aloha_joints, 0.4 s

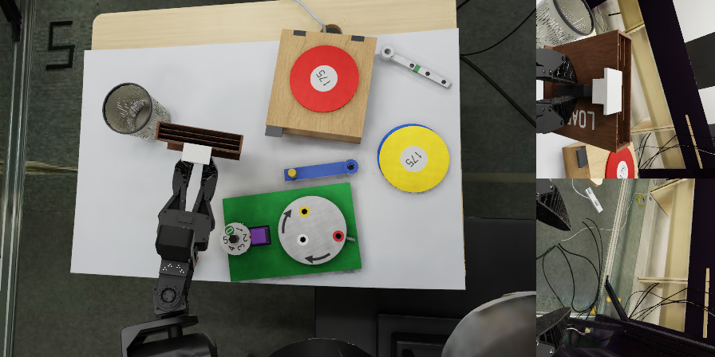R joints 8 -8 -19 -116 11 44 43, 486 -335 195, 79 22 -57, 27 -96 0, 92. L joints 48 17 25 -92 13 -26 -18, 259 461 145, 94 -3 -34, -12 -96 -26, 14. Camera 147 216 865, 10 17 -98, 3 -99 -17
[0.838, 0.303, 0.428, -1.609, 0.225, -0.458, -0.322, 0.15, 0.133, -0.132, -0.332, -2.025, 0.188, 0.773, 0.742, 1.00]

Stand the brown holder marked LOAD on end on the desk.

[0.805, 0.297, 0.338, -1.683, 0.401, -0.222, -0.193, 0.00, 0.133, -0.132, -0.332, -2.025, 0.188, 0.773, 0.742, 1.00]
